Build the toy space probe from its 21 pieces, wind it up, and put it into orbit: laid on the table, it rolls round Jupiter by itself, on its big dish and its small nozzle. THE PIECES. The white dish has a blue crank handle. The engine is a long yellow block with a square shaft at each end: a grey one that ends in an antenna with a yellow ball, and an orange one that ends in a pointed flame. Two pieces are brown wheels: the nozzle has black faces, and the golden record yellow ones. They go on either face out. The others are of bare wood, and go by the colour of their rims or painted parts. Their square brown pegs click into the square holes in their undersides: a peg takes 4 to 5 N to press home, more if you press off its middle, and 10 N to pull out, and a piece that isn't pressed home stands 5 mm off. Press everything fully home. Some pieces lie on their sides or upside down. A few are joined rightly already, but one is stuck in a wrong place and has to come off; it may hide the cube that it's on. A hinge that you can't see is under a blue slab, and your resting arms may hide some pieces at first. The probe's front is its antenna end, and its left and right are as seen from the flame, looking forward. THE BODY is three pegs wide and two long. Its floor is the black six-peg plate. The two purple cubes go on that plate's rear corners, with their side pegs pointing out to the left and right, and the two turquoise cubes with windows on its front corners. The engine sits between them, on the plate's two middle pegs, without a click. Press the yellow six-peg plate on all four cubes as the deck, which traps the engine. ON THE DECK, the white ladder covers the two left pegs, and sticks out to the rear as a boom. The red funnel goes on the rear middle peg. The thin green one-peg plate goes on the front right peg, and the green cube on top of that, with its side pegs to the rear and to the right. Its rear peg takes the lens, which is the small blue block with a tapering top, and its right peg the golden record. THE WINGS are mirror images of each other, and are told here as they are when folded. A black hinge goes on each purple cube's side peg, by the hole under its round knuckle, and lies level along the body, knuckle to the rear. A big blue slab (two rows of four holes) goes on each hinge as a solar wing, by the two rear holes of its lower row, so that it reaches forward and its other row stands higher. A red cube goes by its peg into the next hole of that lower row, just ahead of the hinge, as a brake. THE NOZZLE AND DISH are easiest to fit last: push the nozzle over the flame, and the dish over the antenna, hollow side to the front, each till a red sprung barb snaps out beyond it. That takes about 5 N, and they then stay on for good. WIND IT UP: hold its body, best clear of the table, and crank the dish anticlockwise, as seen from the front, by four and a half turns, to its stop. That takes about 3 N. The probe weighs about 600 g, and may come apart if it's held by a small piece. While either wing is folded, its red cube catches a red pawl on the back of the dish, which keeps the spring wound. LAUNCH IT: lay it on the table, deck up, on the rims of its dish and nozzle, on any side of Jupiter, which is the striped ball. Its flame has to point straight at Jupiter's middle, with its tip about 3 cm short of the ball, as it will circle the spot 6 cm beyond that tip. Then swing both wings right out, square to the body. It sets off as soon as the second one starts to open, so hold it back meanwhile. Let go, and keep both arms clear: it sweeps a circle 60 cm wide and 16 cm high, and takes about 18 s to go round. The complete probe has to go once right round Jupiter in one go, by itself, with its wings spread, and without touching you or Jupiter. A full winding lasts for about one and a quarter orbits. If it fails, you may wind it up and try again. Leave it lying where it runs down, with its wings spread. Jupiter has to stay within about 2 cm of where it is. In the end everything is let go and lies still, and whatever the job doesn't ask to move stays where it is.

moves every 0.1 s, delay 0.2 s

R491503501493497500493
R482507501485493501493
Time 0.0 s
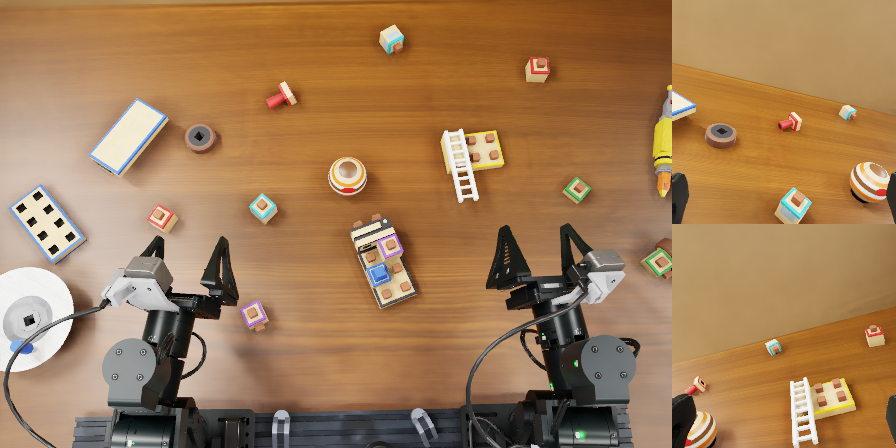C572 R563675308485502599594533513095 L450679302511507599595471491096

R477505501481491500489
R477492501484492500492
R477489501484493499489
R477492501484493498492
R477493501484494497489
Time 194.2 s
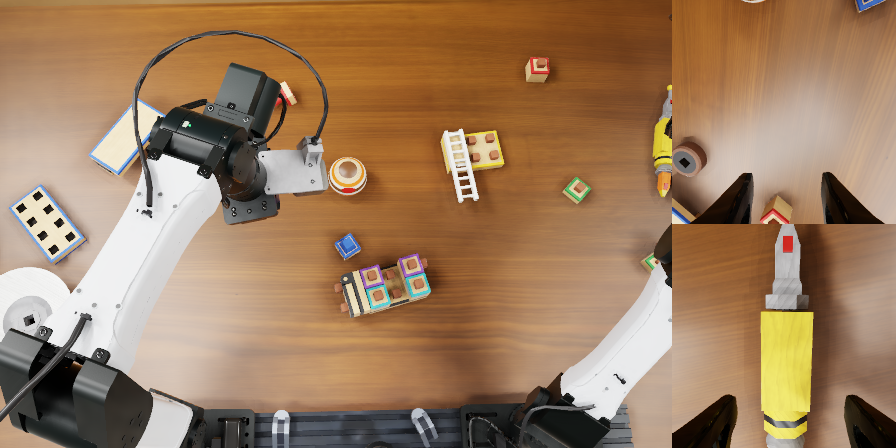C572 R640709360505597525597500478055 L472681321508597521519520404034

hold
hold
hold
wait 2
L491497500501492498500
L480495499502484497500
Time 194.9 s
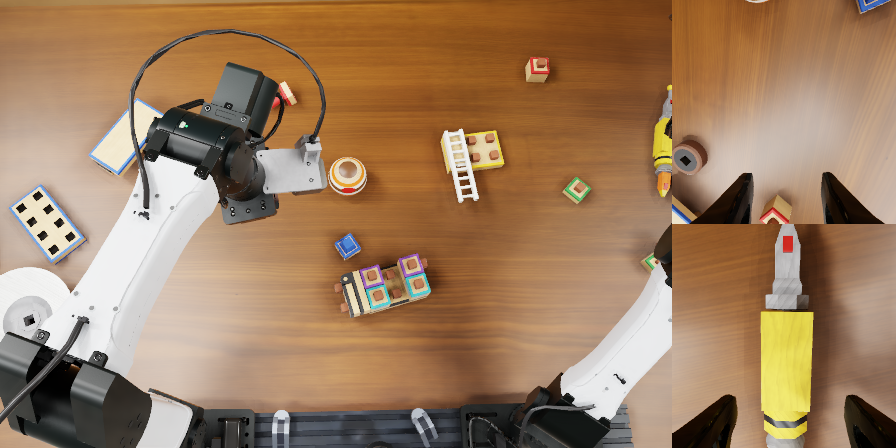C572 R640709360505597525597500478055 L472681321509597521519520404034

L471494496502478496500
L470496493502476496500
L471499492501475495500
L471500491501475495500
L472501490501475495500
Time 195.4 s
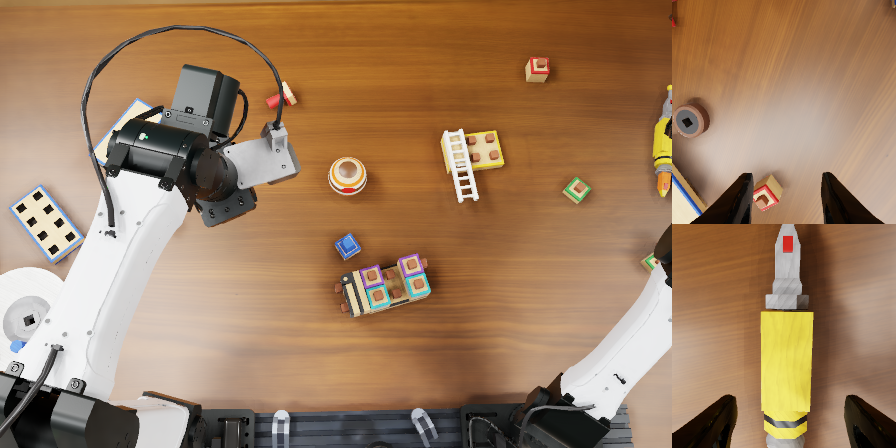C572 R640709360505597525597500478055 L462677320508595529544523413034

L473501489501475495500
L474502488501475494500
L473502488501474494500
L474503487501475494500
L475503487501475494500
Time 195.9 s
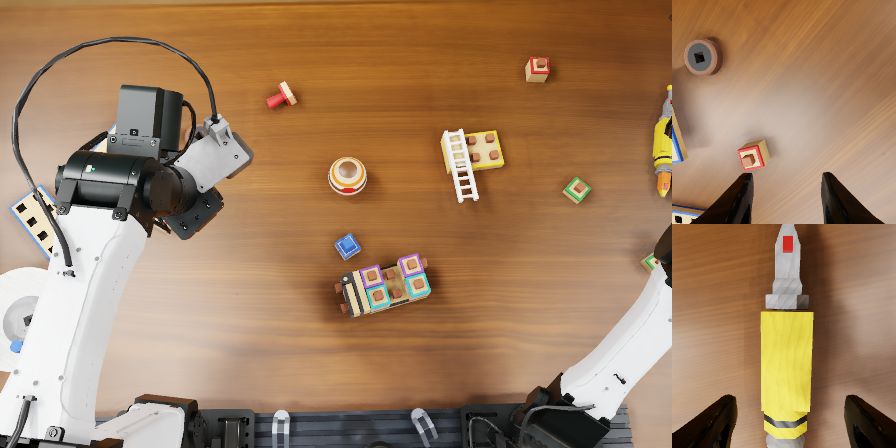C572 R640709360505597525597500478055 L450676317504593535572522434034

L476504486501475494500
L477504486501475493500
L478505485502475493500
L478506485502475493500
L479506484502475493500
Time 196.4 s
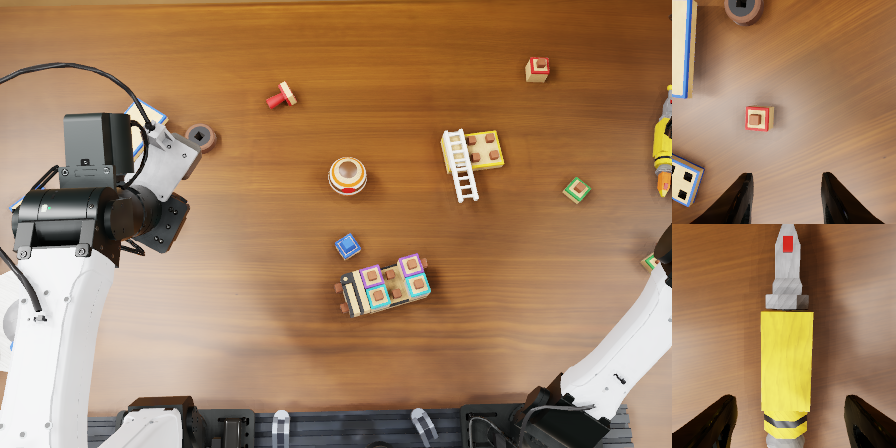C572 R640709360505597525597500478055 L439675312499591541591518463034

L480507484502475493500
L481507484502475493500
L481508484502475493500
L487507489501483495500
L489508489501484495500
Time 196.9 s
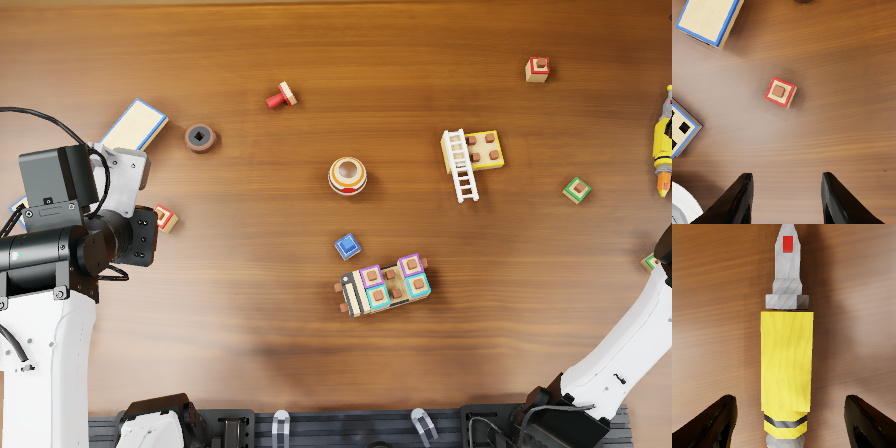C572 R640709360505597525597500478055 L430675306492589545599511496034

L489508489501485496500
L489509488501485496500
L493508492500489497500
L494508492499491497500
L494508493499491497500
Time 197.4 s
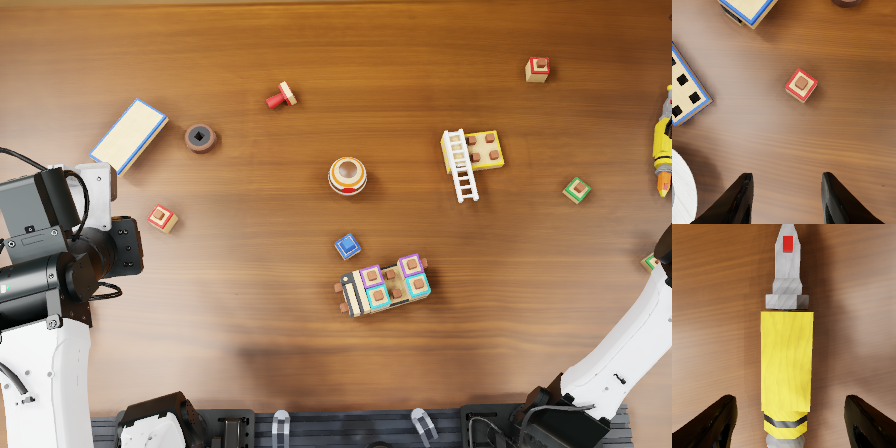C572 R640709360505597525597500478055 L426675302488587548599506515034

L493508492499491497500
L493508492500491497500
L493509492500491497500
L496508493499492498500
L498508495498495499500
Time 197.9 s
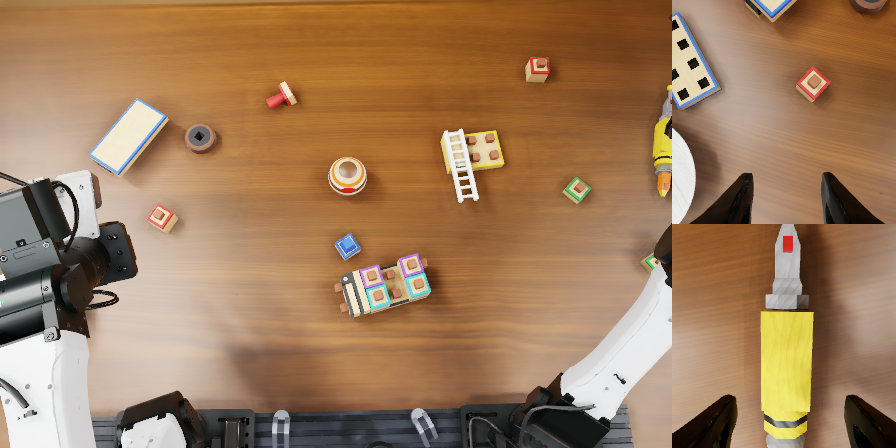C572 R640709360505597525597500478055 L423675300485586549596502527034

L499508497498497499500
L499508497497498500500
L498507497
L498507497
L499507498
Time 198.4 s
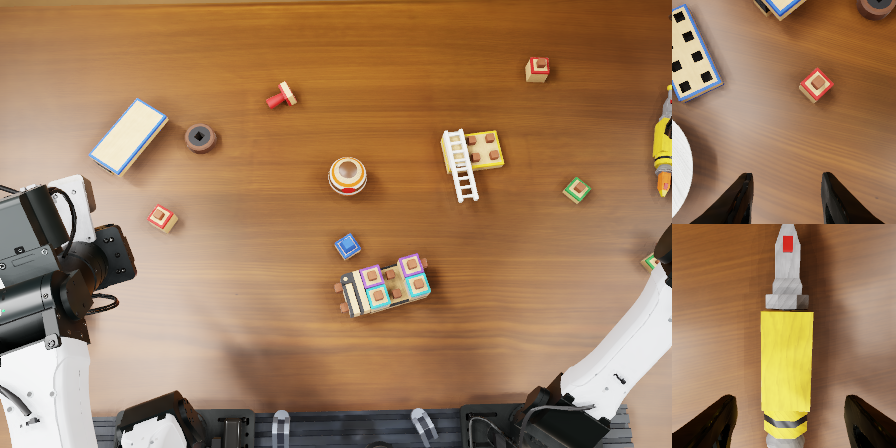C572 R640709360505597525597500478055 L423675299485586549595500530034

L499505498
L499503499
L499502500
hold
hold
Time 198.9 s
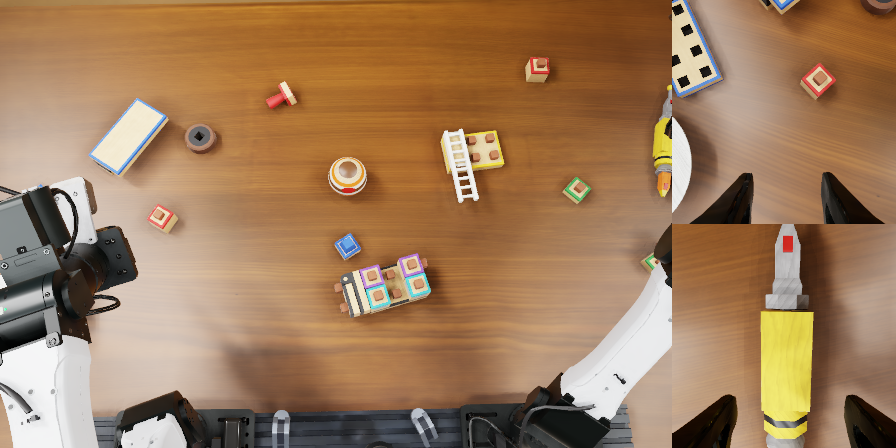C572 R640709360505597525597500478055 L423677299484587547595500531034

hold
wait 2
R497508505
R494516509501500501500
R495516508
R493519507
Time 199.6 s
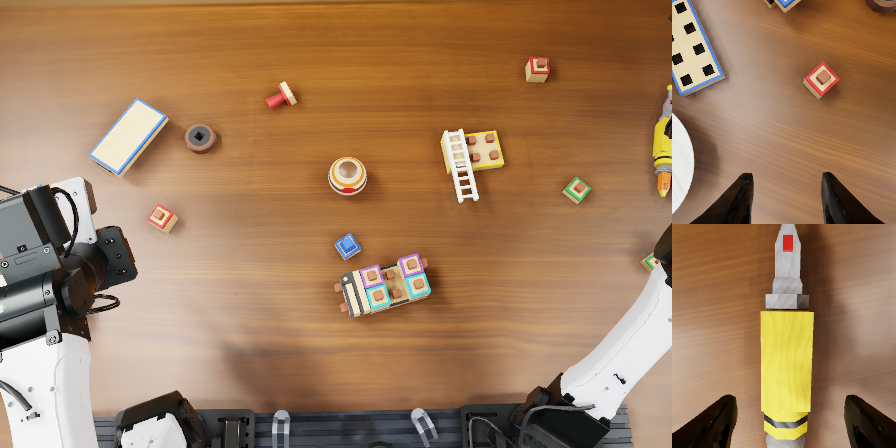C572 R641710361506597525597500478055 L423677299484587547595501531034

R492519507
R493517506
R493517504
R494516504
R494515504
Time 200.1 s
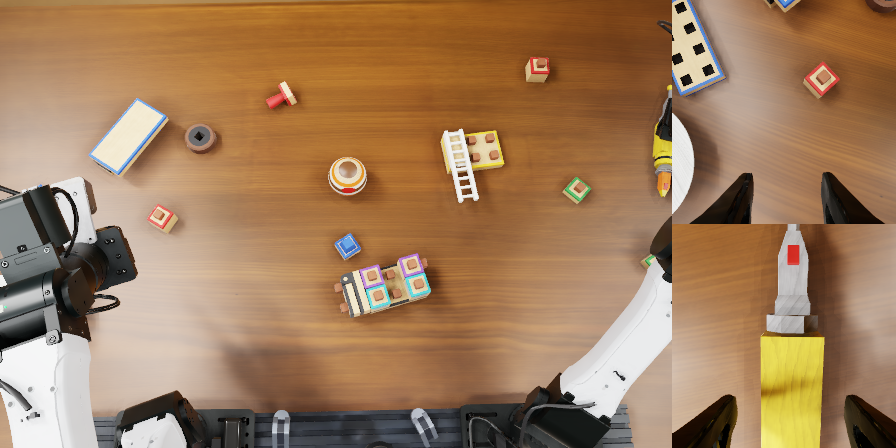C572 R640716363506597526598500478055 L423677299484587547595501531034

R494515503
R495515503
R495512502
R497509500
R500506498
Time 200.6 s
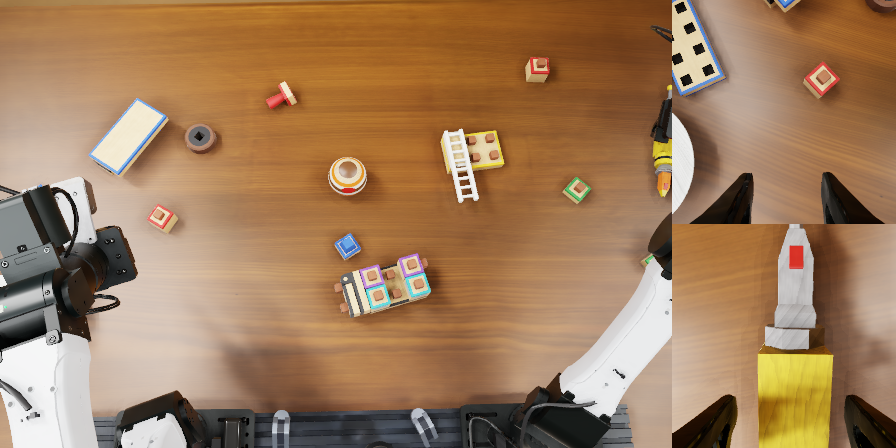C572 R640720364505597525597500478055 L423677299484587547595501531034

R500505499
R499505499
R498505500
R498504500
R498504500
R498504500
R498504500
R498503500
R498502500
hold
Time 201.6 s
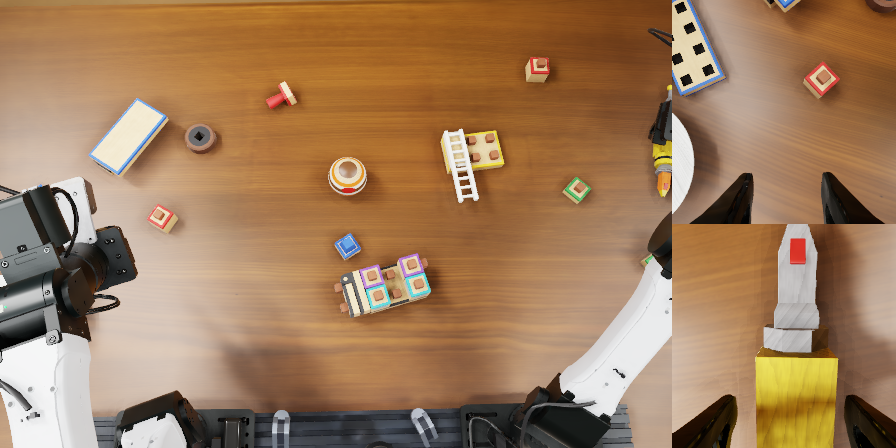C572 R640721364505597525597501478055 L423677299484587547595501531034

hold
hold
R500499501500500499466
R500499501500500499466
R501499500500500499484
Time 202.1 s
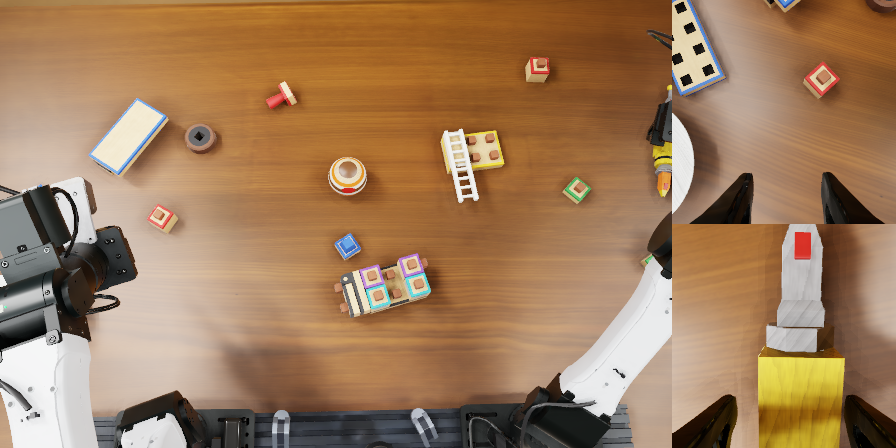C572 R640721363505597525598501478037 L423677299484587547595501531034

R501499499500500500489
R501499499500500500489
R500499500500500500489
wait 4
R499480503502500499490
R497461505503500498490
R492443512506496496490
R488427522511493493490
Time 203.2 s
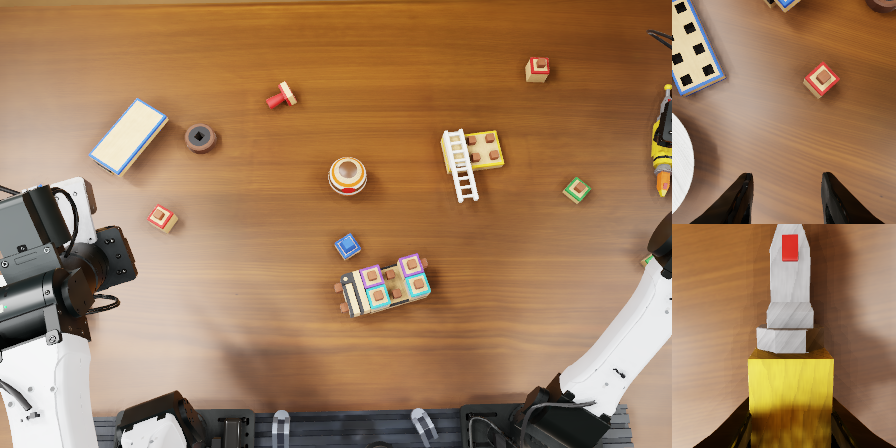C572 R639721362503597523597502478032 L423677299484587547595501531034

R492433524513493493490
R485422526515491491490
R480414526517490491490
R484425522515492492490
R477424523516490492490
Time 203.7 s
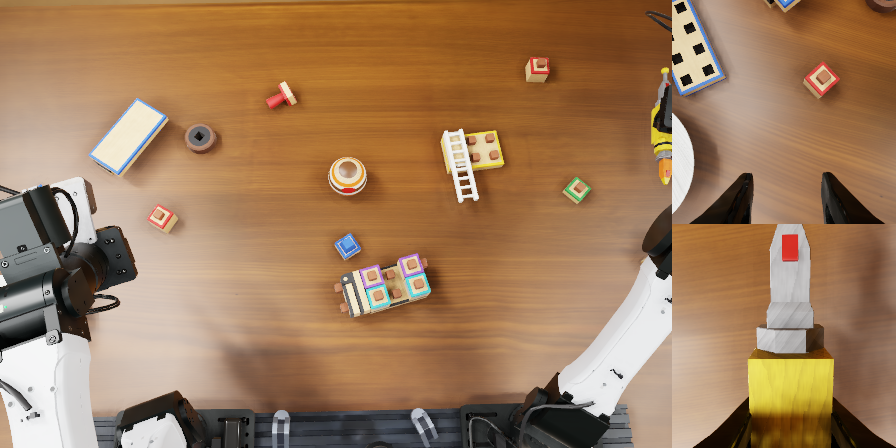C572 R633709367504596528599500485032 L423677299484587547595501531034

R471427522515488492490
R462437520512485493490
R456445520511483493490
R457452518509483494490
R457458514508483494490
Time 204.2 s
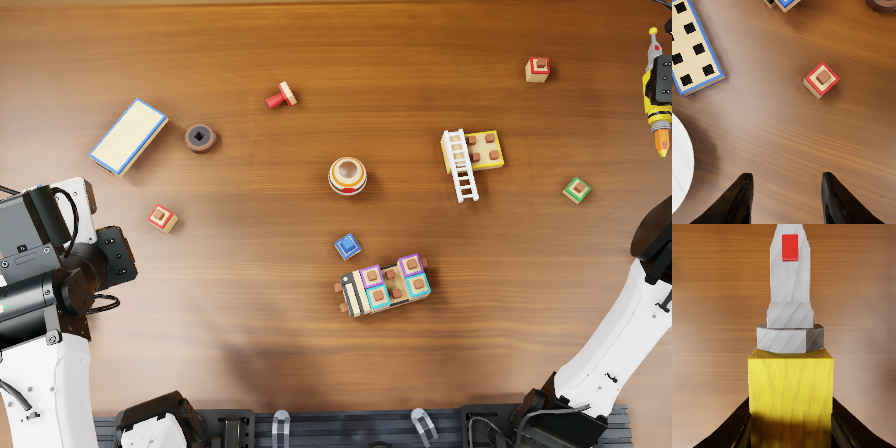C572 R621695374504593537600496500032 L423677299484587547595501531034

R458462512507483495490
R458463510507483495490
R455465507507482495490
R454467505506482495490
R453469504506482495490
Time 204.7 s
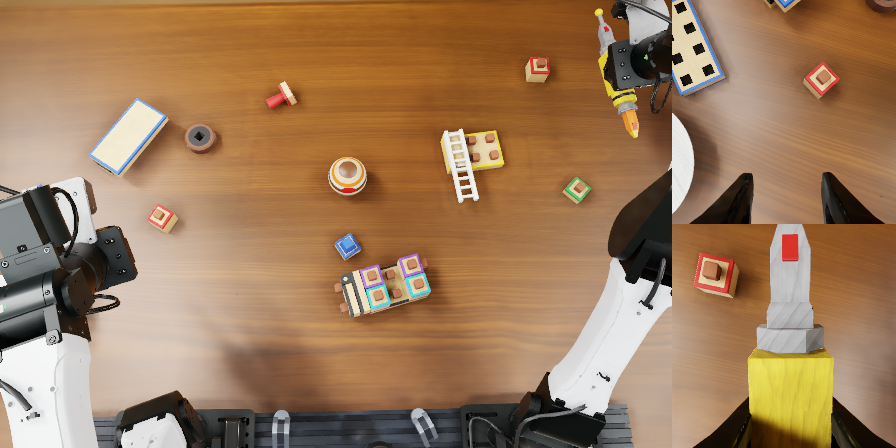C572 R603692378499592538597492522032 L423677299484587547595501531034

R452472503505481496490
R453474500504481496490
R454475499504482496490
R454476496504482496490
R454477494504481497490
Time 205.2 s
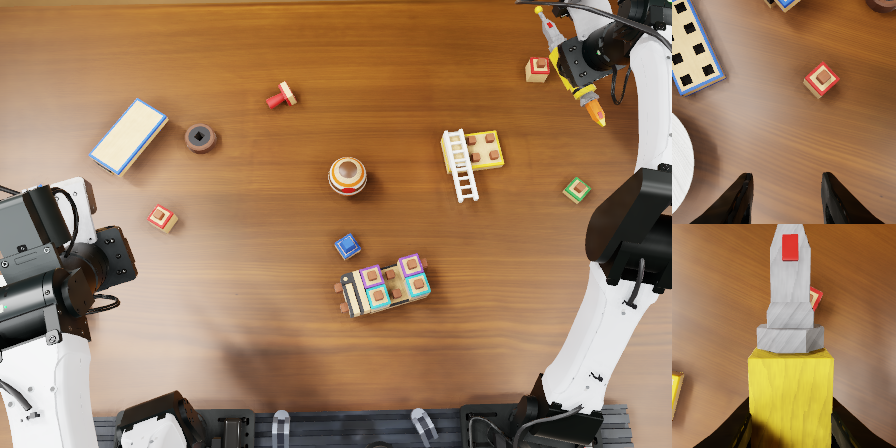C572 R584691380493593537589489544032 L423677299484587547595501531034

R456477493504481497490
R456477492504481497490
R455478491504481497490
R455479490504482497490
R456479488504481497490
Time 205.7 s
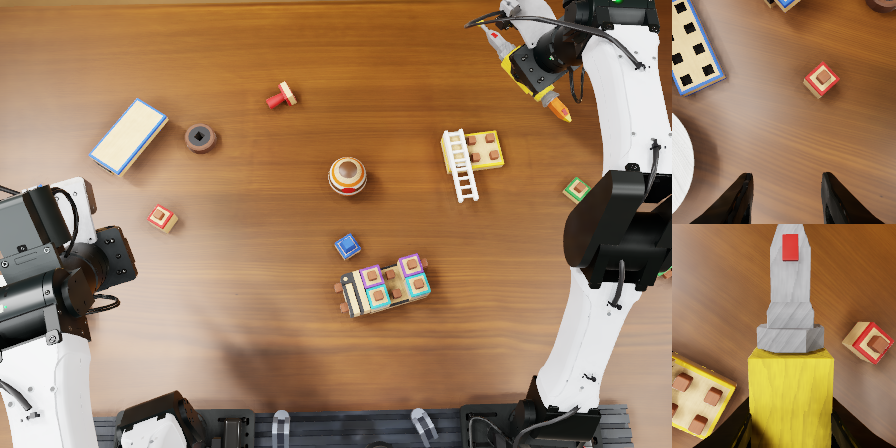C572 R567693378488594533576487564032 L423677299484587547595501531034

R456480487504481497490
R459479487504482498490
R459480486504482498490
R460481484504482498490
R463481484504483498490
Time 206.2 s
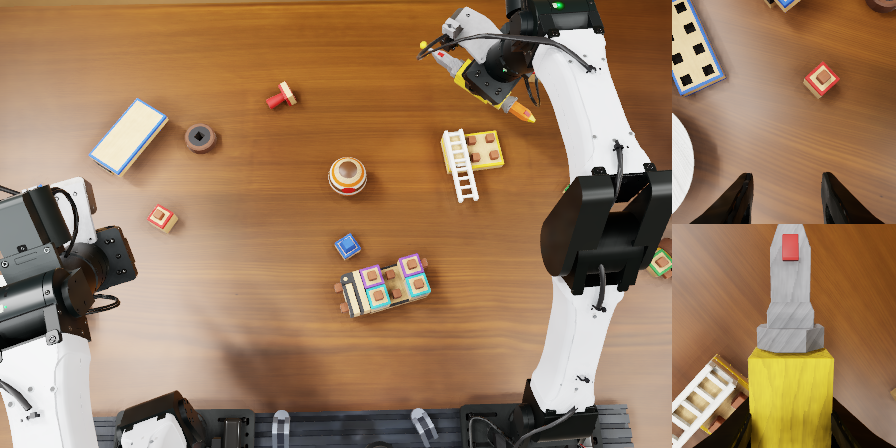C572 R549695373485595527559487580032 L423677299484587547595501531034

R474479489504487499490
R479478491505489499490
R482478491504490500490
R482479490504491500490
R482479491504491500490
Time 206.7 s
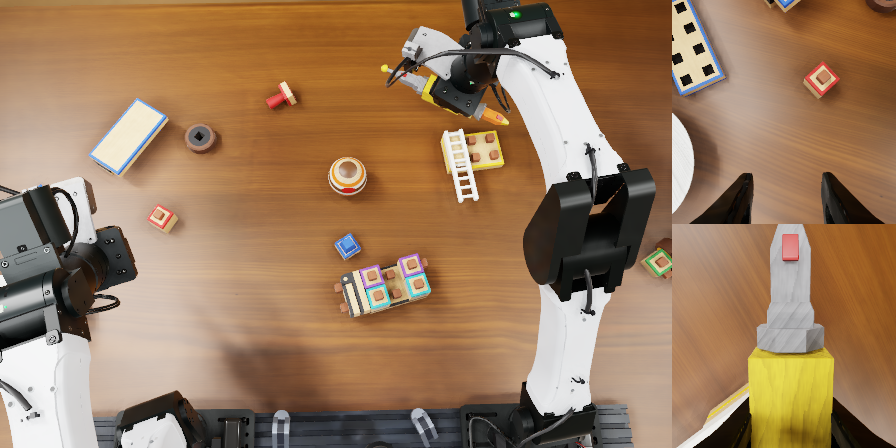C572 R538697369483596523544487589032 L423677299484587547595501531034

R484479492504492500490
R487478493505493501490
R489478493504494501490
R489478494504495501490
R488477495505495501490
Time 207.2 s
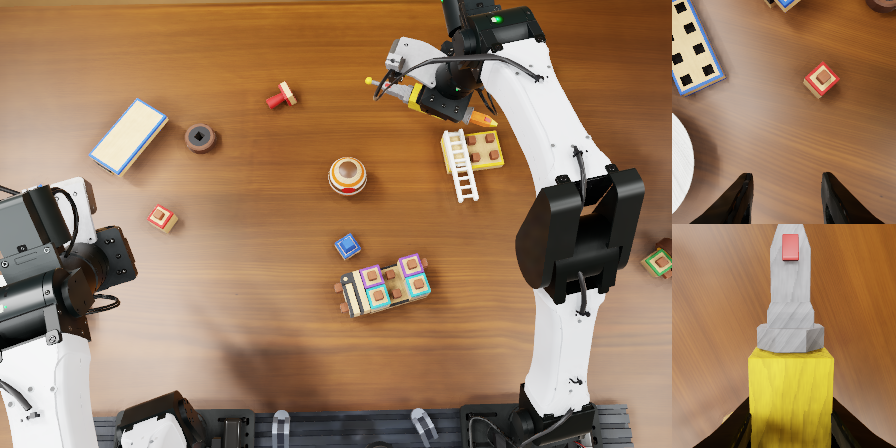C572 R533698366482596520537487592032 L423677299484587547595501531034

R488477495505495501490
R491478496505496501490
R495478497505497501490
R497477498505498501490
R497476498505498502490
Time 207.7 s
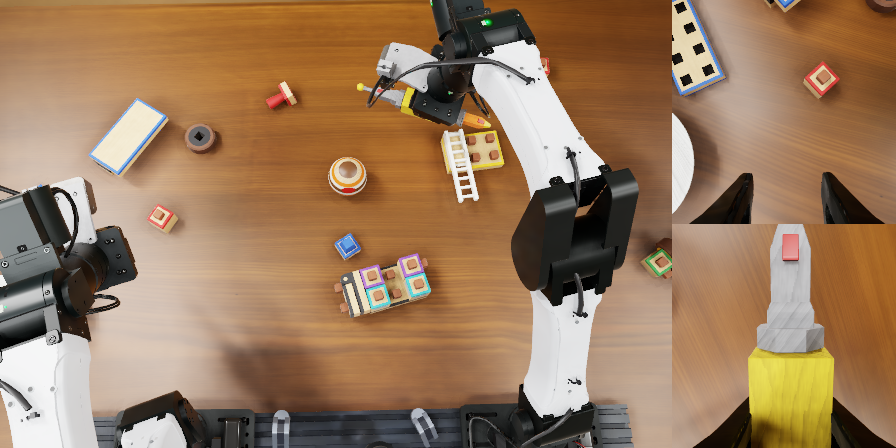C572 R531698365482597519533488593032 L423677299484587547595501531034

R497476499505498502490
R497476499505498502490
R497478499505499502490
R497486499503499501490
R497495499
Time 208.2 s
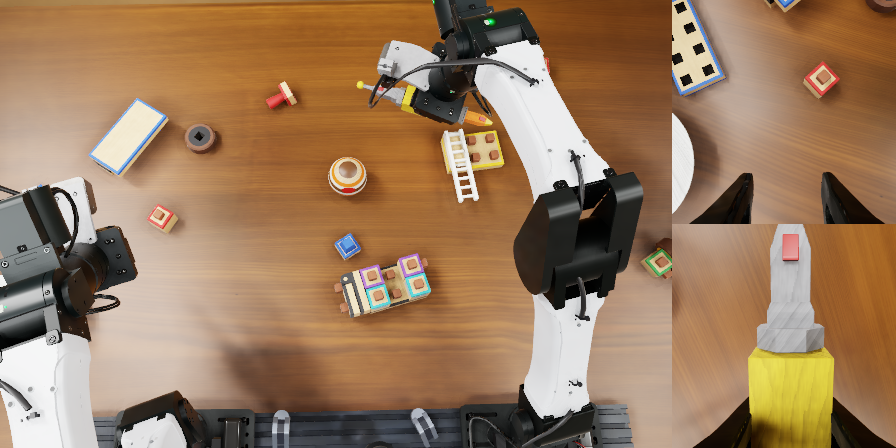C572 R531693365481596523532484593032 L423677299484587547595501531034

R498503499
R499504500
R500504500
R500504500
R500504500
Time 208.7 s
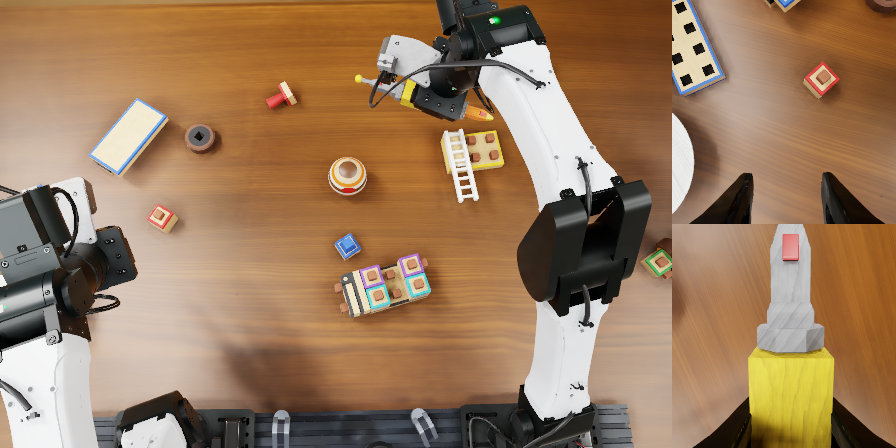C572 R530691364480595524532483593032 L423677299484587547595501531034

R500504500
R500504500
R500504500
R500503500
R500503500
R488506493499494499490
R475509485498488498490
R469511481497485497490
R466511477498483497490
R468512476498483497490
R473512478498484497490
R472507479499483497490
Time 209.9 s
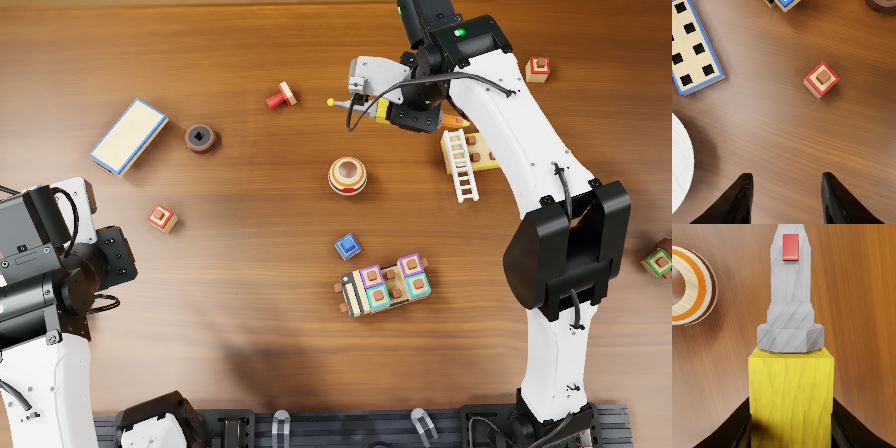C572 R518695356480596517513486598032 L423677299484587547595501531034

R472507477499482497490
R475508477499484497490
R475510473498483497490
R475509472498482497490
R478507474499484497490
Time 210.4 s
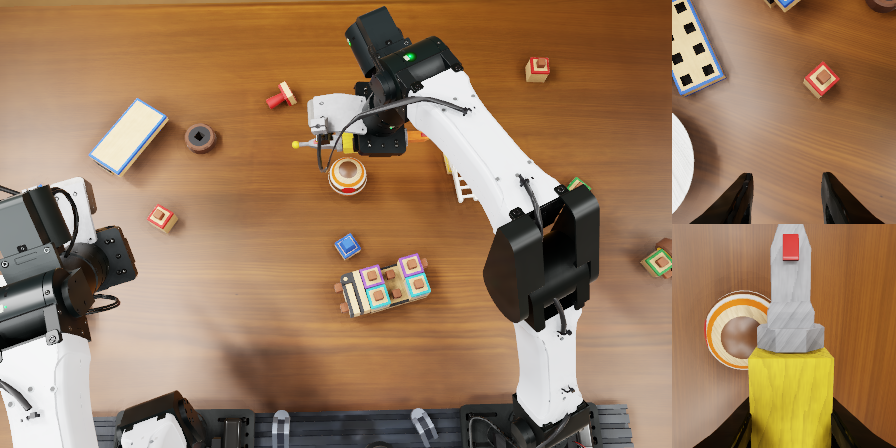C572 R505697347479597511490487599032 L423677299484587547595501531034

R477507472499483497490
R477508470499482497490
R480506474499484498490
R480506472499483498490
R480506470499482498490
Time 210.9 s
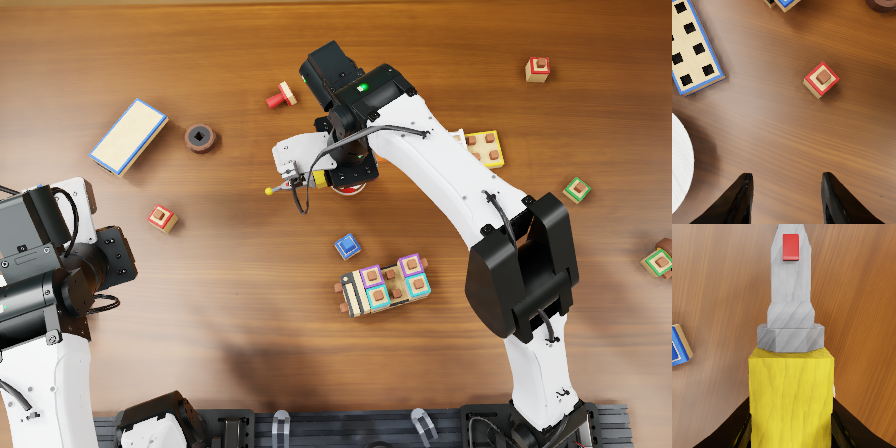C572 R494701334481598504467490594032 L423677299484587547595501531034

R483506471499483498490
R481506469498482498490
R481505468498482498490
R484505472498484498490
R482507469498483498490
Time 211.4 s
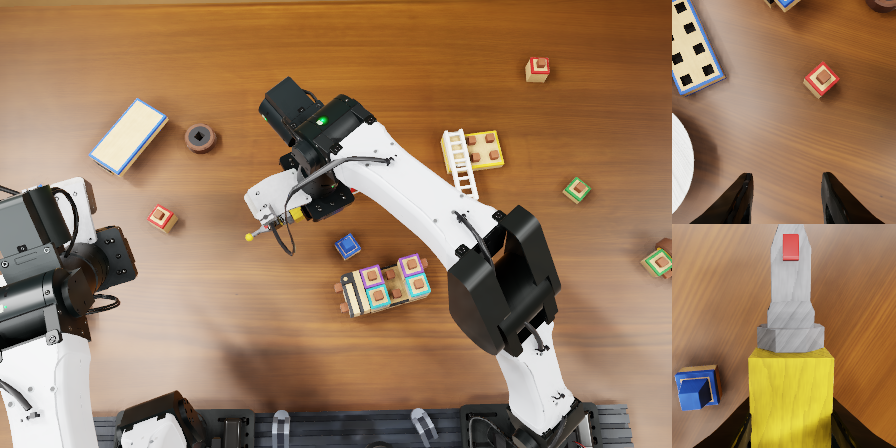C572 R485703322483599499446492584032 L423677299484587547595501531034

R482510468498482498490
R485511470498483498490
R485513468497483497490
R485515466496482497490
R486515469496484497490
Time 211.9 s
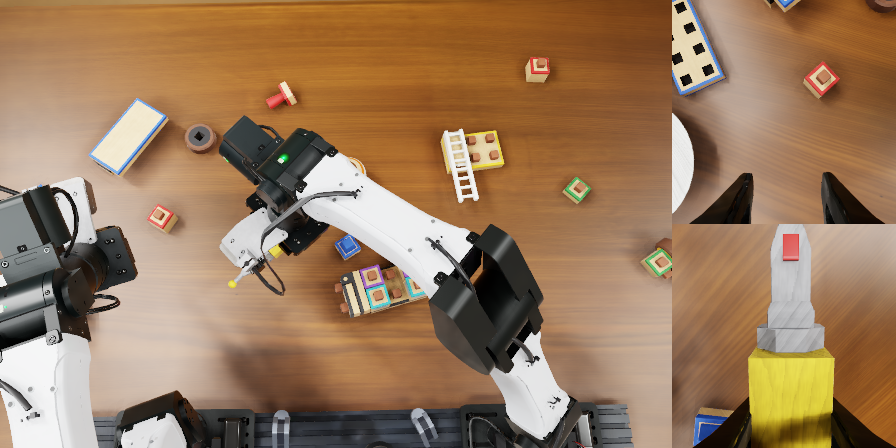C572 R476704309485599494428493569032 L423677299484587547595501531034

R481514470496484498490
R477512471496484499490
R472510474496484500490
R464509483495489503490
R461509493495494505490
